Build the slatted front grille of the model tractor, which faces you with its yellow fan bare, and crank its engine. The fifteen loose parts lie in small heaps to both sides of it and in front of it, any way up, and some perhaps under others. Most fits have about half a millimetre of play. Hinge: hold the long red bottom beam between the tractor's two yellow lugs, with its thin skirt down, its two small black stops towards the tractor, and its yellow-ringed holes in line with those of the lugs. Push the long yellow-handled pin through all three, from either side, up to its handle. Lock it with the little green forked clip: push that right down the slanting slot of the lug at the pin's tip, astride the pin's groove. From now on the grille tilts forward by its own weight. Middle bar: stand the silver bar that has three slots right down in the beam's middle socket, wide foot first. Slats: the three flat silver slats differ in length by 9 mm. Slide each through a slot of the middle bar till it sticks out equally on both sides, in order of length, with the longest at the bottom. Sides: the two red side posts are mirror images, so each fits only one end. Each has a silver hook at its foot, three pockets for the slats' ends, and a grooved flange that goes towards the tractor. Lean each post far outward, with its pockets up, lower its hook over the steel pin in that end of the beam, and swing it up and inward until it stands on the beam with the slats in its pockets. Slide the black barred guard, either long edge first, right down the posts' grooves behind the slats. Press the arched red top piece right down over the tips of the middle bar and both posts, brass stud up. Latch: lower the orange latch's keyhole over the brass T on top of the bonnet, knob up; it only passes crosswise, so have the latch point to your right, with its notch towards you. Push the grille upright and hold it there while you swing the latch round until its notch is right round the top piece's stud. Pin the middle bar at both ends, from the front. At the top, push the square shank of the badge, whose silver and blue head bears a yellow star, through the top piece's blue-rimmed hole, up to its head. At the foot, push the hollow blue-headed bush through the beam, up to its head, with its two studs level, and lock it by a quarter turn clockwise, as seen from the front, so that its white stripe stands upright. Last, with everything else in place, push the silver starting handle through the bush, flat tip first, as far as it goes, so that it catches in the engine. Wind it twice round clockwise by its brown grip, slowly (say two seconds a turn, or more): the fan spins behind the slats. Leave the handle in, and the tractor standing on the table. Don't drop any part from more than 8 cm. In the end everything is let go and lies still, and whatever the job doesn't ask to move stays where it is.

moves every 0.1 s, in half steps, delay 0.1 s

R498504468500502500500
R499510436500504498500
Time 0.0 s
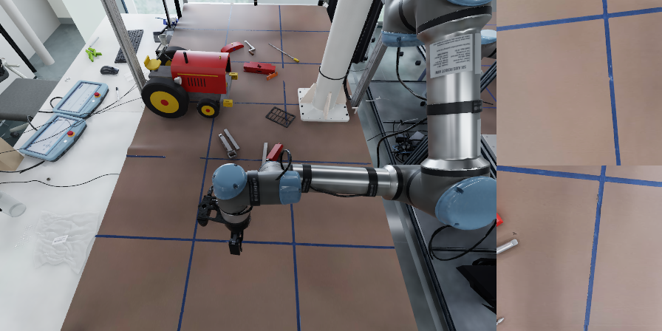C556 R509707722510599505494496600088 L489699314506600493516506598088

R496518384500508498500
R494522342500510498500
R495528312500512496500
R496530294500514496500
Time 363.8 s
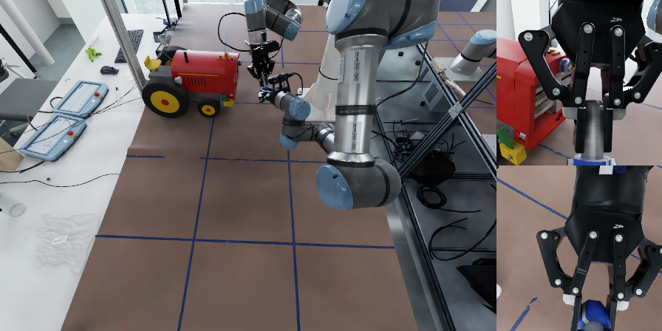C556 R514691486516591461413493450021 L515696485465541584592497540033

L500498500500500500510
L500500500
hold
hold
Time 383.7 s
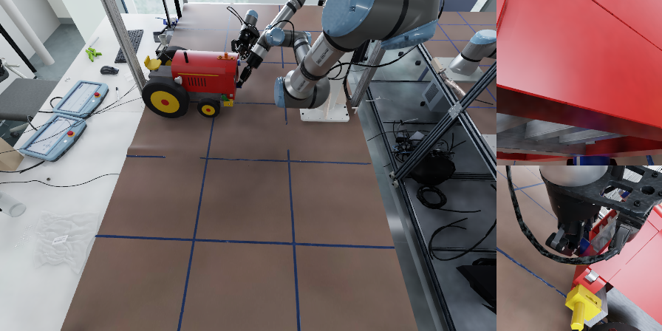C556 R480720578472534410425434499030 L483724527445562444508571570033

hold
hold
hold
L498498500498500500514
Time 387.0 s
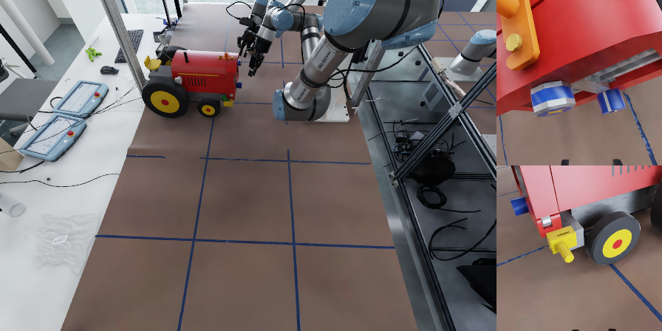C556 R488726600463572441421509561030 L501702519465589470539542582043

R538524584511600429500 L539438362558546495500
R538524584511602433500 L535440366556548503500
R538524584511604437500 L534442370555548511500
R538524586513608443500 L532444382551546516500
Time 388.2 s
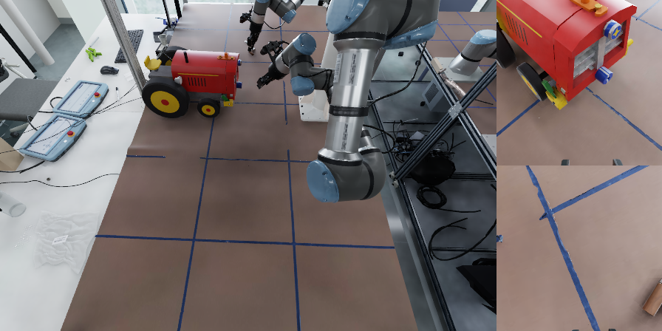C556 R500735631480598501555510583030 L512686481459580543577505564043

R536538586529612487500 L535456432537526514500
R525558571524584491500 L533460440533522512500
R515572555516558493500 L528468449527518511500
R508562538510532496500 L520478463518512507500
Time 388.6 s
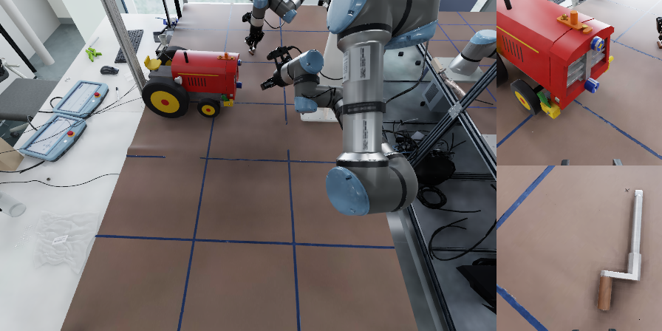C556 R504740640489598519584499554030 L516681474459571558583501556043

R503546522506516498500 L513486475510508504500
R502528510502508498500 L507492486506504502500
R502516504 L504496492
R502508500 L500498494
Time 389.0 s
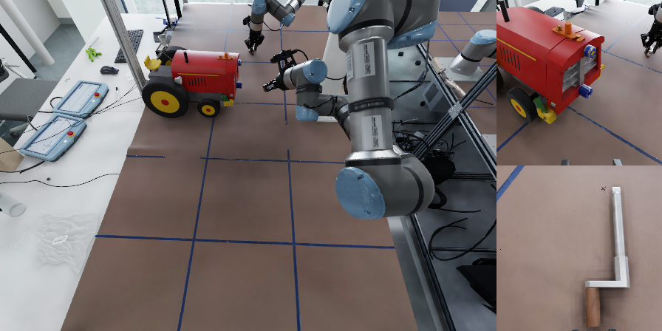C556 R504745643492597521588497548030 L518679471460567563585500553043

R502506500 L500500496
hold
hold
hold
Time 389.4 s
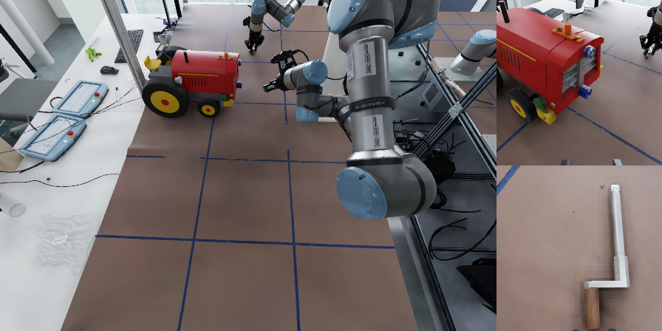C556 R504746643492597521588497547030 L518679471460567563585500553043

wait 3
R496500506
R494504510
R491506516
R489510523
R487512523
R489516523
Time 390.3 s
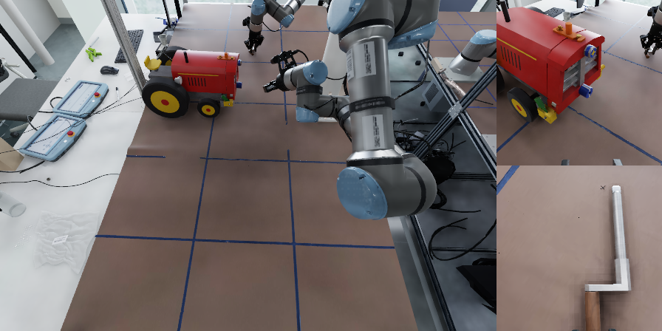C556 R504747645492597521588497548030 L518679471460567563585500553043

R491520520
R493522516
R493524514
R495526512
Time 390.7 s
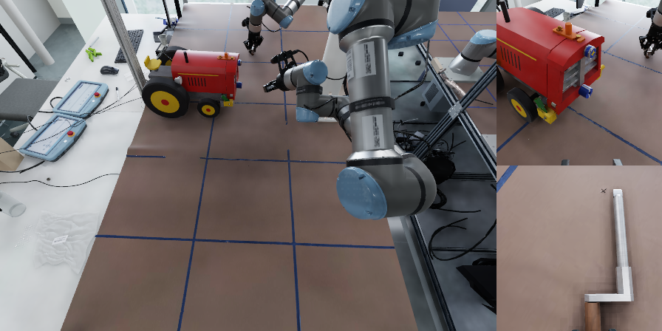C556 R503749647492597521588497548030 L518679471460567563585500553043

R494524508
R496520506
R498514504
R498508502
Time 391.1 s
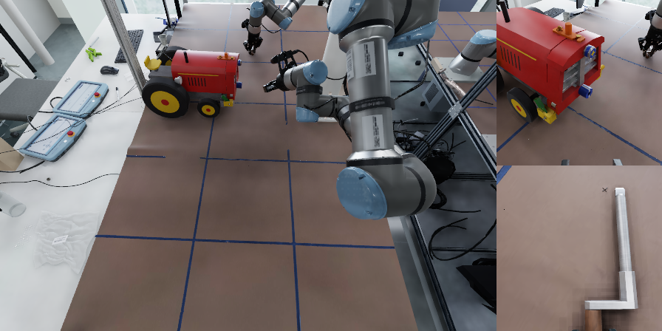C556 R502752648492597521588497548030 L518679471460567563585500553043

R498504502
hold
hold
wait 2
R500500500500500502470
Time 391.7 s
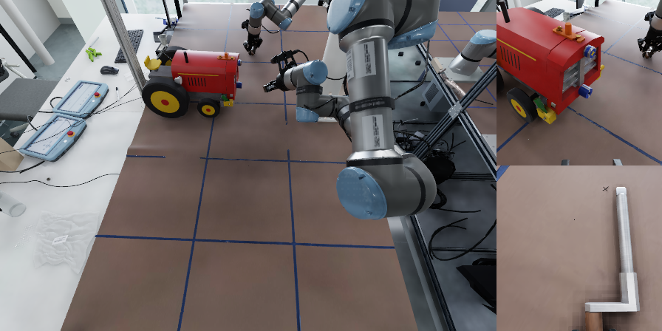C556 R502752648492597521588497548030 L518679471460567563585500553043

R500500500500500502470
R500500500500500500470
hold
R502500500500500500481
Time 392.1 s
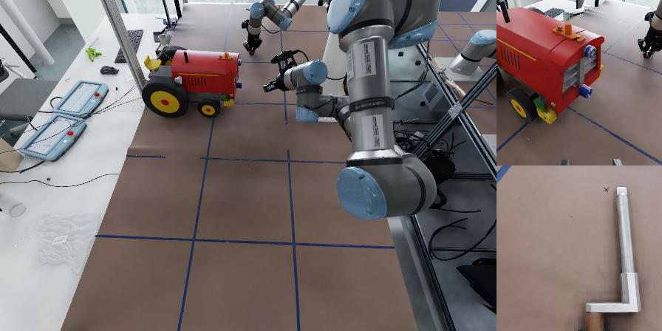C556 R502753648491597521588497547015 L518679471460567563585500553043

R502500500500500500485
R502500500500500500485
R502500500500500500485
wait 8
R500468500 L496510506
R500434500 L494518510
R502384494500498500490 L491534520502502502500
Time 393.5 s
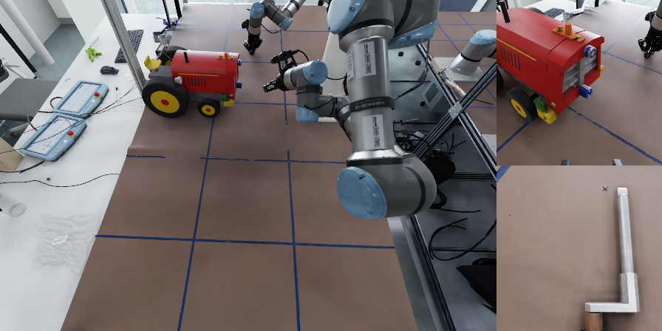C556 R502751648491597521588497548015 L518679471460567563585500553043

R503344486498496500490 L489548529
R517354437494482504490 L488556535504504504500
R529376390490468508490 L488562539504504502500
R540410346487456511490 L488564541506504502500
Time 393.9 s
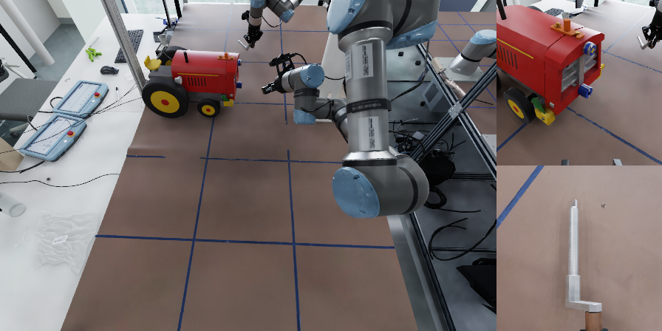C556 R503734643490598519586499551015 L516685474460566564585500553043

R549438315483448515490 L488564541506504502500
R554454299481444515490 L488566541506504502500
R556462287479444517490 L488566541504504504500
R557466283477444517490 L486566541504504504500
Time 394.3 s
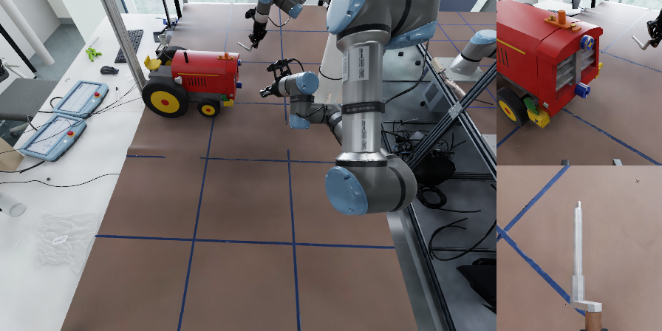C556 R509727621481598509573508568015 L515693479461564566586500551043

R557468281475446517490 L486566541504504504500
R557468281475448517490 L486566541504504502500
R557470281473448517490 L488566541504504502500
R557470281473450517490 L488566541504504502500
